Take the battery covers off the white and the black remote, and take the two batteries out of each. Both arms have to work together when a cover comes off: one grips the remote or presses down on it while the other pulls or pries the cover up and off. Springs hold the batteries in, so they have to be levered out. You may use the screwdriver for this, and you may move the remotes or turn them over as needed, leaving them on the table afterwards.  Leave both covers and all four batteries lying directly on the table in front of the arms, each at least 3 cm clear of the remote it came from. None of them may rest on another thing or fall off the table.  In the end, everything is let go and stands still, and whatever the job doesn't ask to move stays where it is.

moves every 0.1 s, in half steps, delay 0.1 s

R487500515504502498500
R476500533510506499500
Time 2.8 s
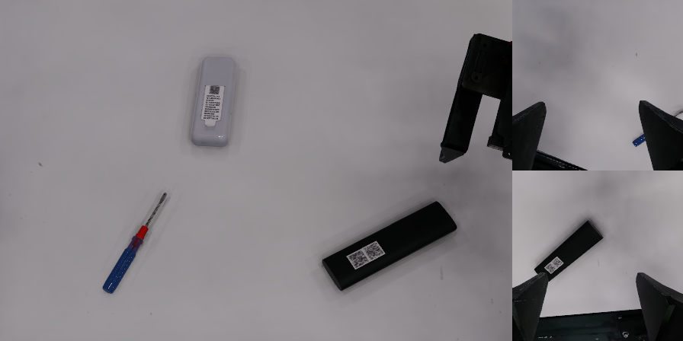C557 R554637341497589546596516477092 L415628342474578557584490553092

R453504550514506497480
R436502565518506495480
R432498571522506495485
R428492578524506495500
R426484582528506495500
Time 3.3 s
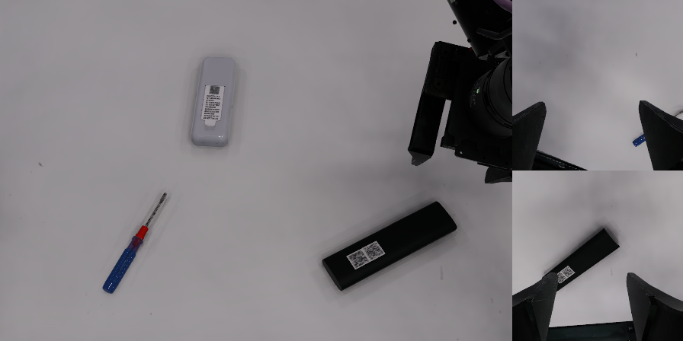C557 R544642346499588547597511480072 L415628342474578557584490553092

R421482584526504495500
R418486582526502495500
R418488580524502495500
R420490576524502495500
R418490576524502495500
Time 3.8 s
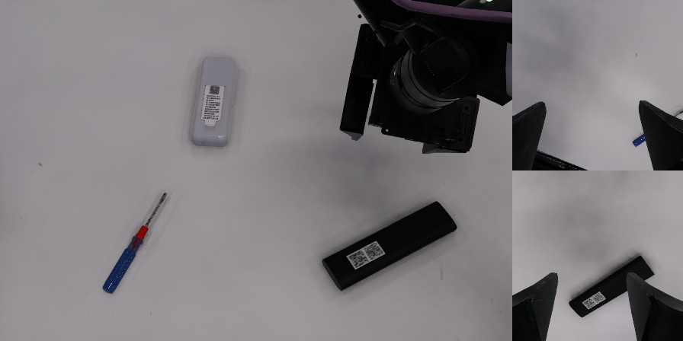C557 R529645357502585552599508485072 L415628342474578557584490553092

R418490576524502495500
R422488572522502495500
R422490570522502495500
R420490570522502493500
R426490564520502493500
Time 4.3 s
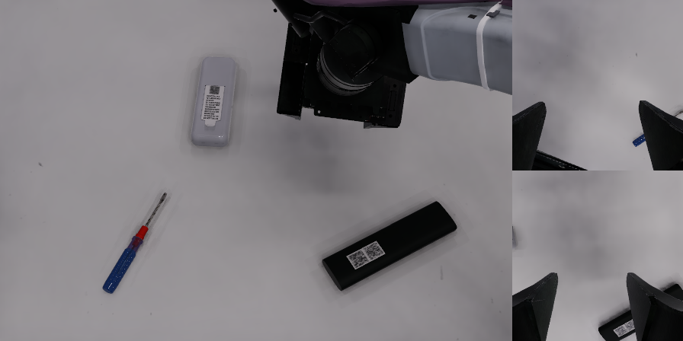C557 R515649367504582558599504488072 L415628342474578557584490553092

R425492564520502493500
R425492564520502493500
R437490557518502495500
R435492555518502493500
R437494553516500493500
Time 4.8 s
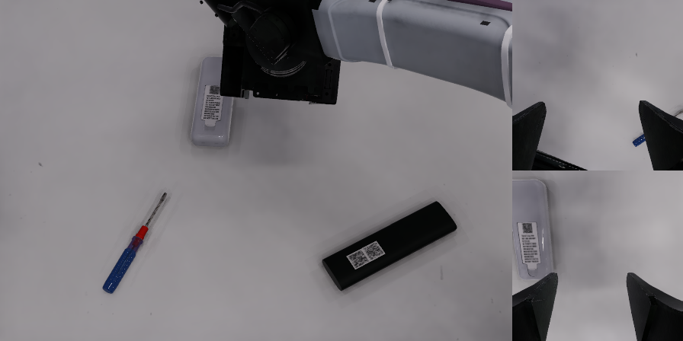C557 R502652377505578562600501491072 L415628342474578557584490553092

R450490543516502493500
R454494538514500493500
R462494532513500491500
R460488536514500493500
R468488528512500493500
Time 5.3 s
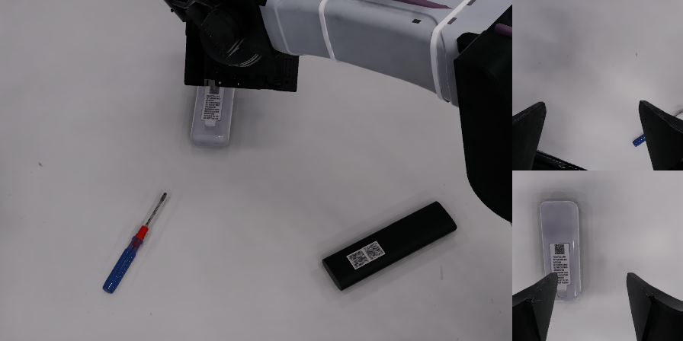C557 R491653384505575566600501492072 L415628342474578557584490553092

R477494519510500493500
R483496517510500493500
R481496519510500495500
R483496517510500495500
R481494517510500497500
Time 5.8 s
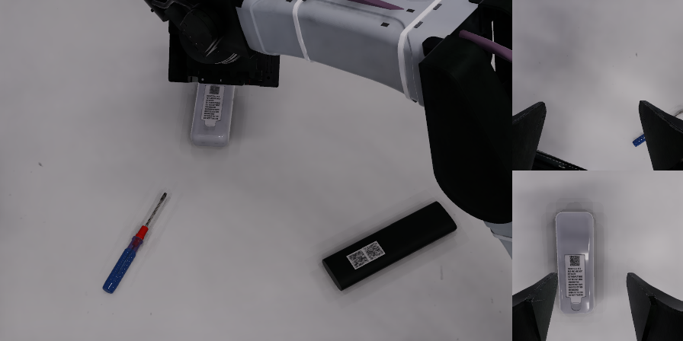C557 R488656386506574567600499493072 L415628342474578557584490553092

R483494513510500497500
R485496513510500497500
R487494511510500497500
R489490511510502499500
R489486511512502499500
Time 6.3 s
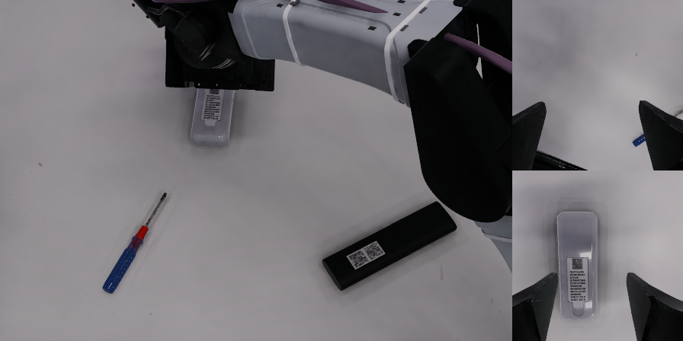C557 R488658386506575566600498493072 L415628342474578557584490553092

R489484511512502499500
R489484511512502499500
R491484512510502499500
R491486510508500498500
R493488510506500498500
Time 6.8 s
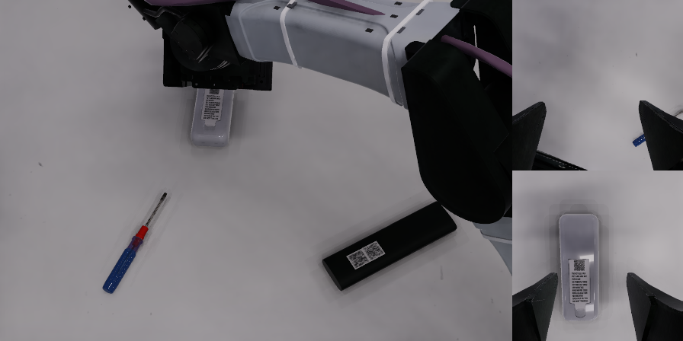C557 R487657387507572569600498493072 L415628342474578557584490553092

R498492508
R500498504
hold
hold
hold
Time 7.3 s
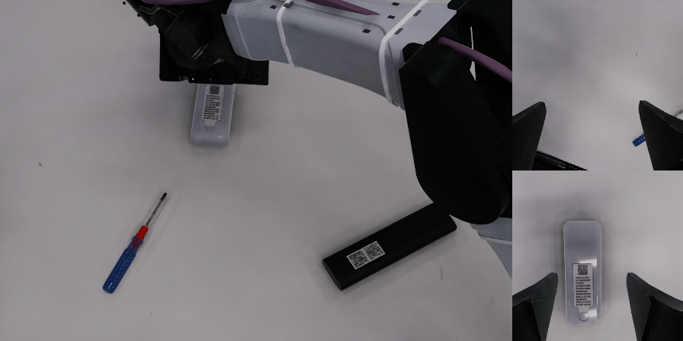C557 R486656388507571570600497493072 L415628342474578557584490553092

hold
R498502498
R494504496
R488508493
R482510493500500502500
R480512493
R482510495
R488512499502502504500
R492516504504502506500
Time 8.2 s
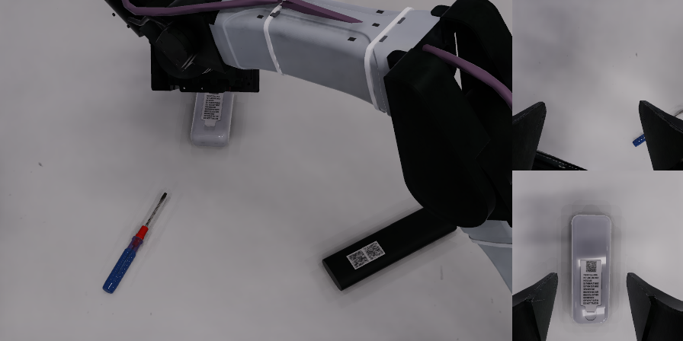C557 R483659387506571570600497495072 L415628342474578557584490553092

R496526504504504506500
R500538500
R504540496
R506542494
R506540494
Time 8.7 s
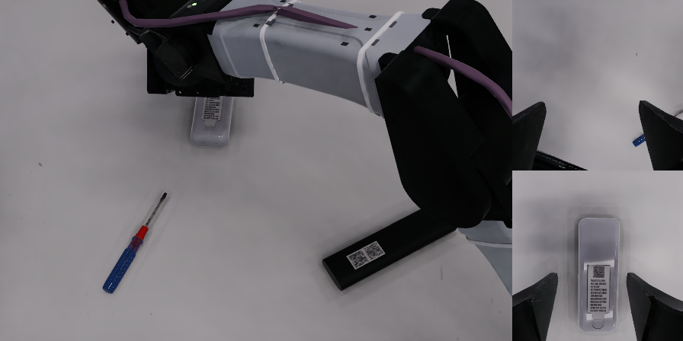C557 R482662388504570572600499495072 L415628342474578557584490553092

R508538492496504500500
R508532492
R511532491
R511534491
R511530491
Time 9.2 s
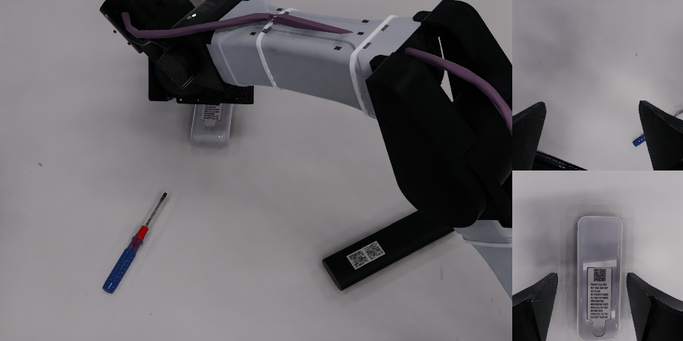C557 R482665388504570571600499495072 L415628342474578557584490553092

R511528491496504498500
R511526491
R511524491
R511522491
R511518491496504500494
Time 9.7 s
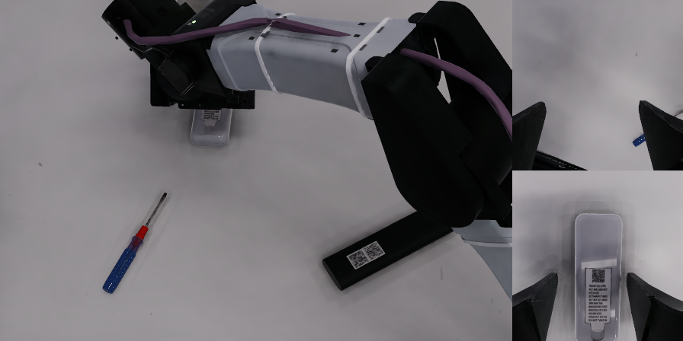C557 R482666388505570571600498495072 L415628342474578557584490553092

R511518491496504500494
R511518491496504500487
R508516492498504500487
R506510494498502500487
R502502498500502500487
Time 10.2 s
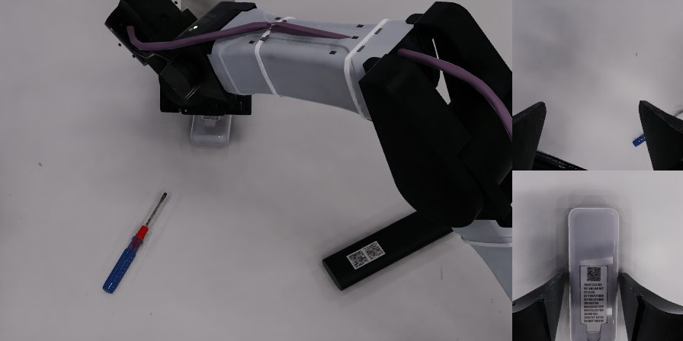C557 R483669387506571570600498493054 L415628342474578557584490553092

R502500498500500500487
R504500498500500498487
R502500498500500498487
R502500498498500498494
R502500498498500500494
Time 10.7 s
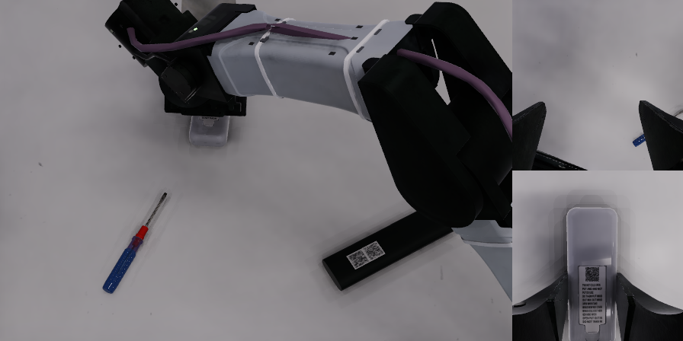C557 R483669387506571570600498493046 L415628342474578557584490553092

R502500498498500500494
R502500498498500498504
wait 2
R504494496
R508490494496498496500
R504472496
R502454496498494498500
R496438500500484500500
R486428507506474506500
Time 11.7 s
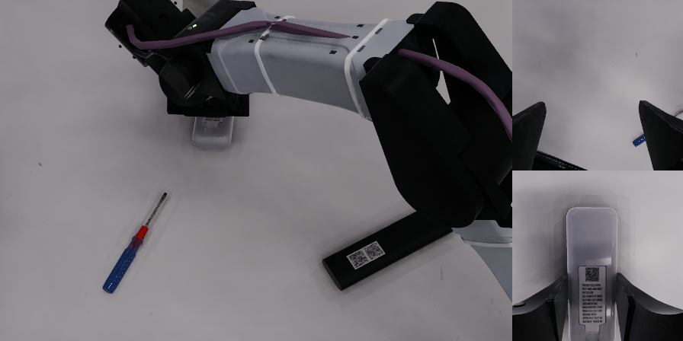C557 R484669386508572569600495493046 L415628342474578557584490553092

R486424505507458510500 L510504501502508502500
R490420503509448513500 L520508499504514502500
R492422506511440517500 L540520494506528504460
R491422514513438519500 L557524491508540506460
R495428516513436519500 L571528490512550507465
